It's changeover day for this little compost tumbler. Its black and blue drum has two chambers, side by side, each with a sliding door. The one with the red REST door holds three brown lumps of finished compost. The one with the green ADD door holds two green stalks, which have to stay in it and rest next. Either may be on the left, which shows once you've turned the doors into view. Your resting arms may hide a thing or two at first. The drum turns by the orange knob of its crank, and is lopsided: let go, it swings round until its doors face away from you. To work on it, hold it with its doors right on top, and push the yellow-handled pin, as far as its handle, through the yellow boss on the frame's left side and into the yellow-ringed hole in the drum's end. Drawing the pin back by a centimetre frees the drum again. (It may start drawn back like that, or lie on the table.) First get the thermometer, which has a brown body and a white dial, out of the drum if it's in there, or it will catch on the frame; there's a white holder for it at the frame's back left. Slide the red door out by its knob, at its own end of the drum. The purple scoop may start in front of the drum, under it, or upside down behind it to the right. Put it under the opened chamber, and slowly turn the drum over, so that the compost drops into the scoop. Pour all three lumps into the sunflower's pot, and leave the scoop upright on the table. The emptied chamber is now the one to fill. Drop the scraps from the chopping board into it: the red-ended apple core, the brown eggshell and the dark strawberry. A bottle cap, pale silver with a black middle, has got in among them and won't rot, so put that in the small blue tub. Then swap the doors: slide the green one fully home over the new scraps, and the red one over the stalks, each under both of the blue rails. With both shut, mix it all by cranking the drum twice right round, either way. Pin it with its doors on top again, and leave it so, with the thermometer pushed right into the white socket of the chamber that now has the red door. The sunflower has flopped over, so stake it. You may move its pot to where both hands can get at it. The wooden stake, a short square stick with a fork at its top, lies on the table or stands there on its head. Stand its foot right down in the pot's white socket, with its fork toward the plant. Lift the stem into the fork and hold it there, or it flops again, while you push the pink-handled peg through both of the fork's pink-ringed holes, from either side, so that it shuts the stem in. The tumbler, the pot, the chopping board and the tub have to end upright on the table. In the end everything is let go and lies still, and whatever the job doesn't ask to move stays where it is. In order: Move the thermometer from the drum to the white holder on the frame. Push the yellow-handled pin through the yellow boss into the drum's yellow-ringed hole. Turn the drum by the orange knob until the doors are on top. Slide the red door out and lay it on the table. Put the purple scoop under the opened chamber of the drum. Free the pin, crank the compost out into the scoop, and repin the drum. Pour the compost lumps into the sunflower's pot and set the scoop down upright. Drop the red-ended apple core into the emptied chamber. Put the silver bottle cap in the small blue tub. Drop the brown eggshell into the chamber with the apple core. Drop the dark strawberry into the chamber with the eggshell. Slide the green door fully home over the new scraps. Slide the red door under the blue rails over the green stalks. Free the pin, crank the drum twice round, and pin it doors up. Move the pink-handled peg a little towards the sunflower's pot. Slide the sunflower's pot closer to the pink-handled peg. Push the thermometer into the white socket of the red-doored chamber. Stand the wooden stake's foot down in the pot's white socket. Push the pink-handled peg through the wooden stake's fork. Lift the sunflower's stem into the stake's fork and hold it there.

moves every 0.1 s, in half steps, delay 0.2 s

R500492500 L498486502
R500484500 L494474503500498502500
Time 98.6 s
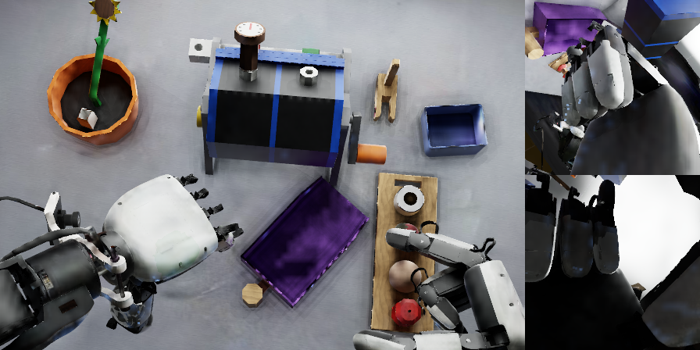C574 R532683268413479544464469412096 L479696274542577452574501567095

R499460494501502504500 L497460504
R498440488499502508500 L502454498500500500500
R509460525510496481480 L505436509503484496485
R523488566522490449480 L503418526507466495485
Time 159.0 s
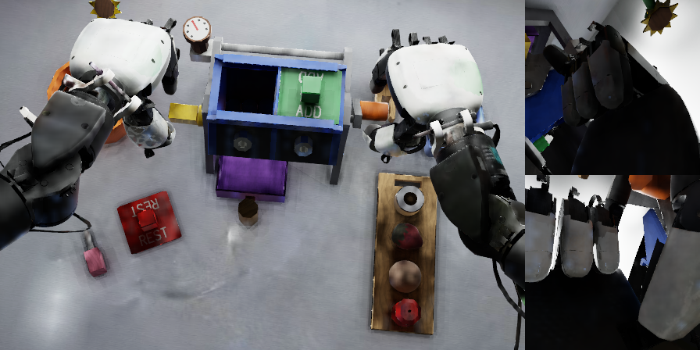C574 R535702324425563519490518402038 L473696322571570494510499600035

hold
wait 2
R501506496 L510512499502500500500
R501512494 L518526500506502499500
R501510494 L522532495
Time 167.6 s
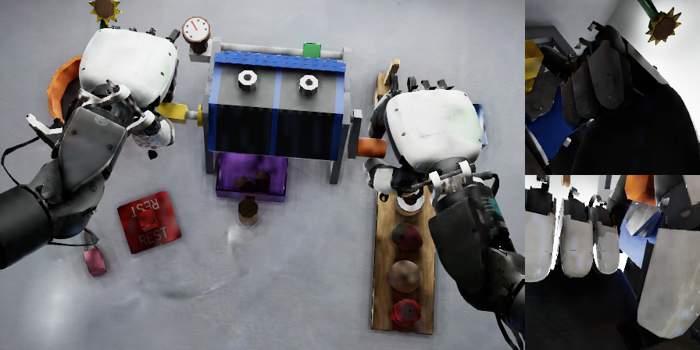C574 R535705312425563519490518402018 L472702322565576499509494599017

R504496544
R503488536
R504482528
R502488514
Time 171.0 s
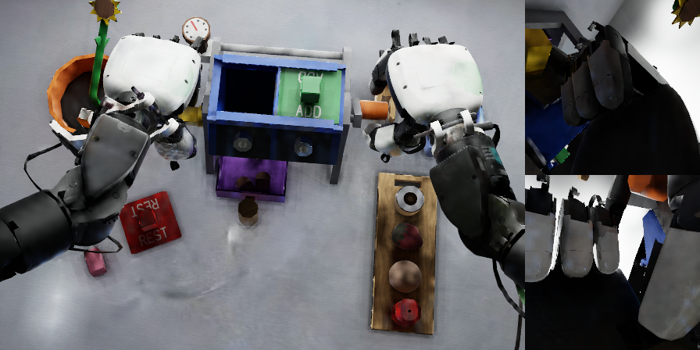C574 R535703324425563519490518402035 L479702320566575496511495599031

R500502498500500500505 L491498507502496502505
R502502500500500498505 L493500505500498500505
L494500503
L496500502
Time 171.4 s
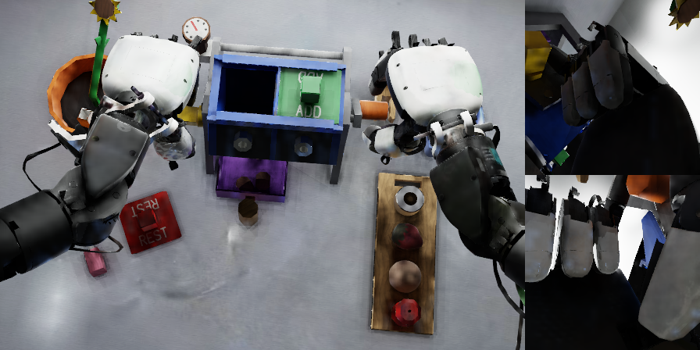C574 R535703323425563519490518402037 L478702320566575497510495599032

hold
hold
L494494499
L490488499
L478478503
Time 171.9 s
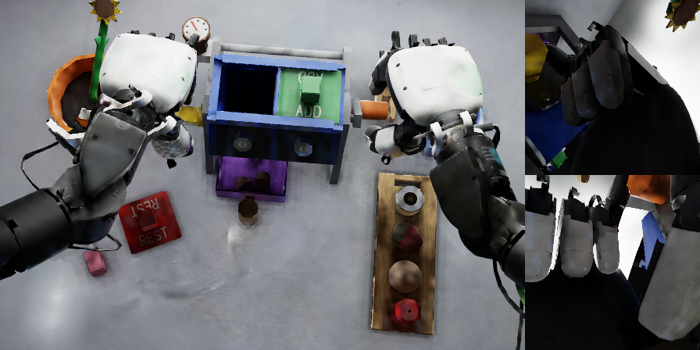C574 R536703323425564519491518402037 L477702321565576497509495599032

L470470504
L454442500506494497505
L439416498509486495505
L482400468527508523506
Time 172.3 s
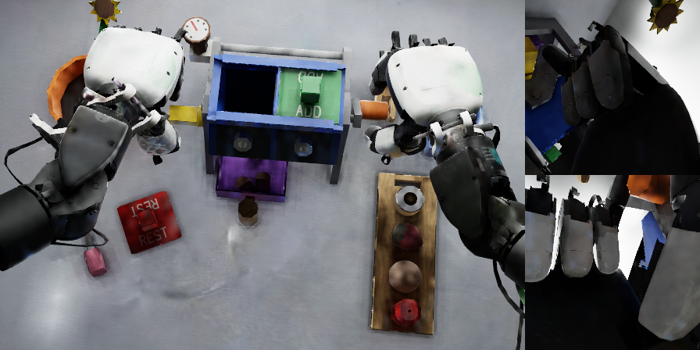C574 R536703323425564519491518402037 L473698321565576498509495599032

L529394440541532551505
L584414413547554550506
L605434404550566544505
L581476409546564546506
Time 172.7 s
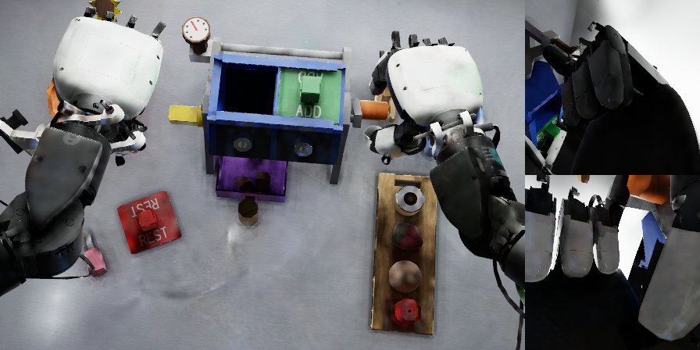C574 R536703323425564519491518402037 L469679316545589511523476595033

L558504418542560547505
L540538434536560546506
L533558445532562546505
L524590455526558549506
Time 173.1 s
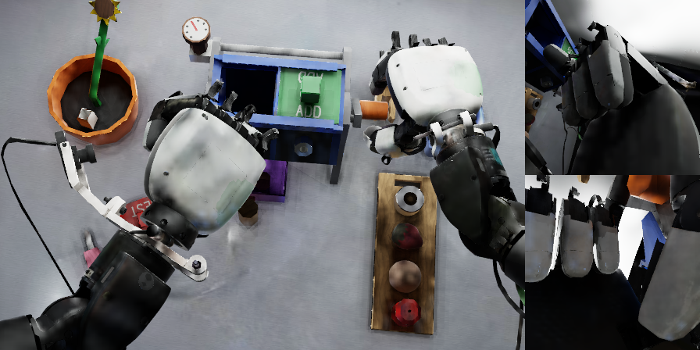C574 R536703323425564519491518402037 L487672300522591535575461554035

L526610464522556546506
L530624470513554541505
L531628478513550539505
L519604492510534531505
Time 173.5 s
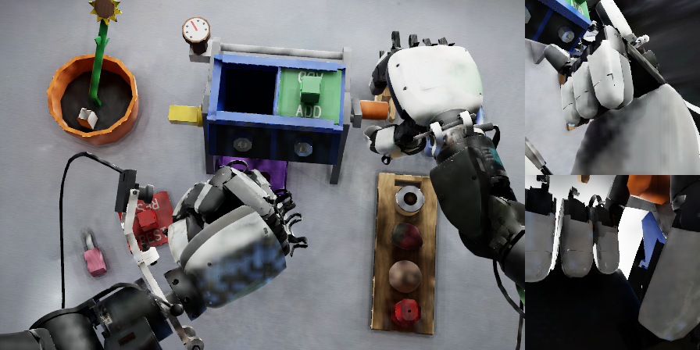C574 R536703323425564519491518402037 L494688293511588546598482510036

L508584501507522523500
L504546501504512512500
L500520502
L502504500
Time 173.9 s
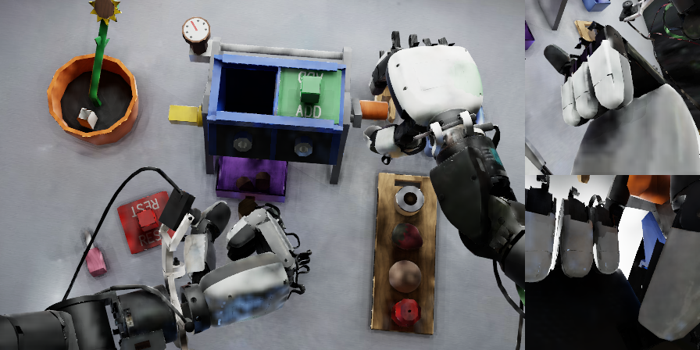C574 R536703323425564519491518402037 L496704292505586550600500491037

L504502498
hold
hold
hold
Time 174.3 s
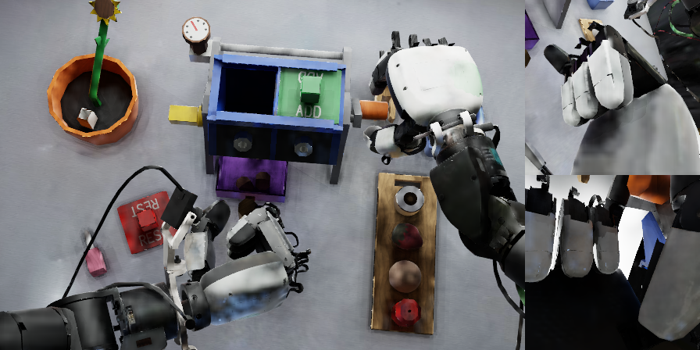C574 R536703323425564519491518402037 L497704292505586550600500491037

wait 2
L499518506
L499534510
L500538512
L501534508
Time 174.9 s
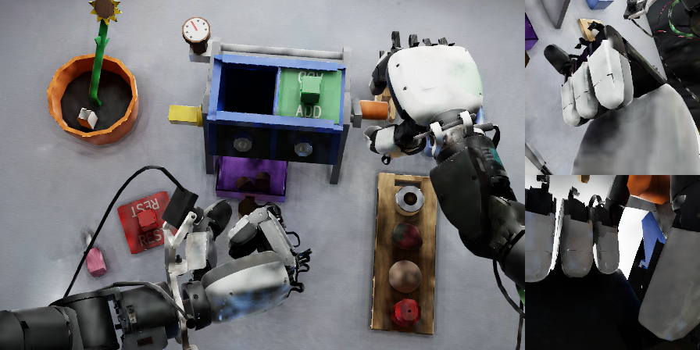C574 R536703323425564519491518402037 L497707293506586551600499490037

L501522506
L501516504
L500506502500500500461
L500502500500500500461
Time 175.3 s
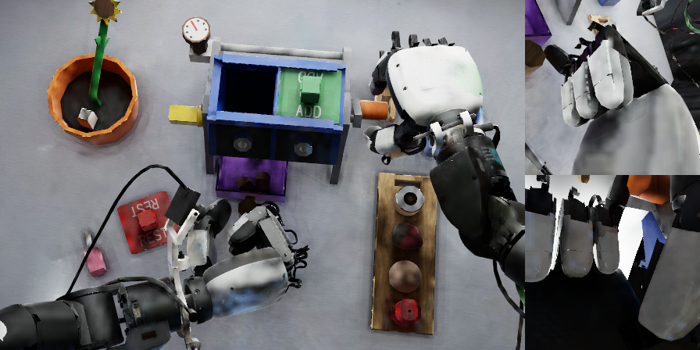C574 R536703323425564519491518402037 L497712294505586550600500490037

L500500500500500500477
L502500500500500500484
L500500500500500500484
L502500500500500500484
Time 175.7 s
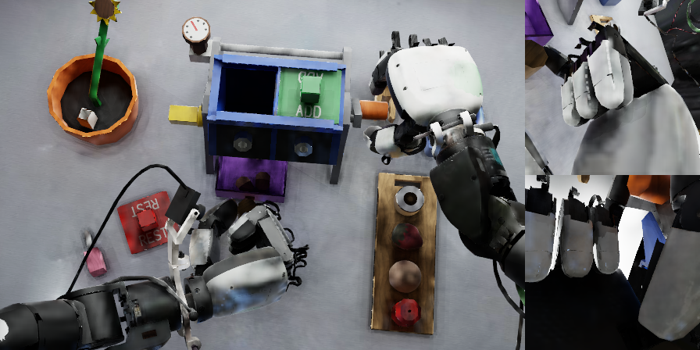C574 R536703323425564519491518402037 L497712295505586550600500490021

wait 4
L503490494496500501490
L507478489492500499490
L507474473490498499490
L505474463492498501490
L507476443492500501490
L507476431492498501490
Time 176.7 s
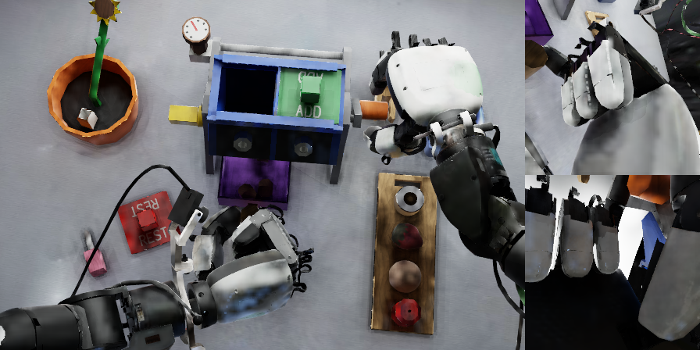C574 R536703323425564519491518402037 L497710291504589545600500492021

L506476421492500501490
L507478412492502499490
L508478408494502499490
L510476408
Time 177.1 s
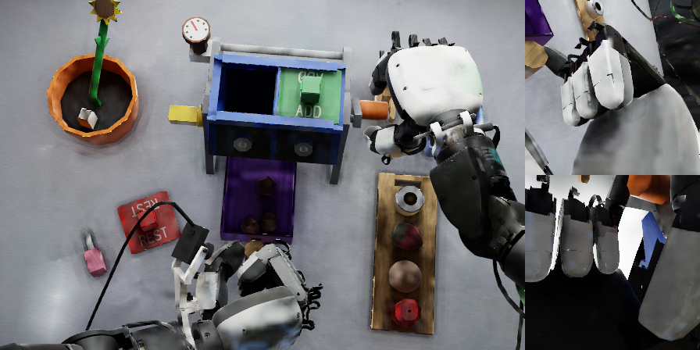C574 R536703323425564519491518402037 L499706279502591541600500493021

L505448413493506495490
L496422420489510493490
L467406448496508502490
L446404471502504512490
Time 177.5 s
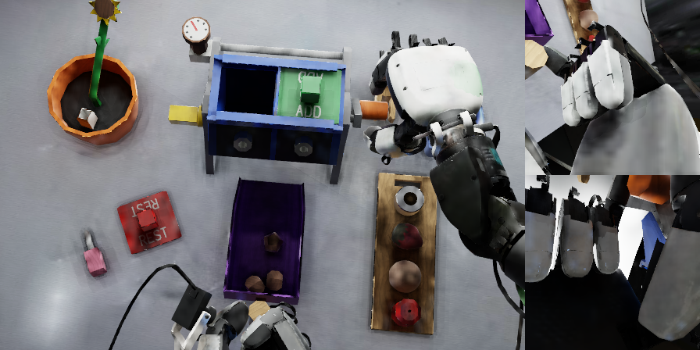C574 R536703323425564519491518402037 L500700261505593536600499490021

L432402487506496517490
L427398493512490519490
L421398512516480518490
L415400531519470520490
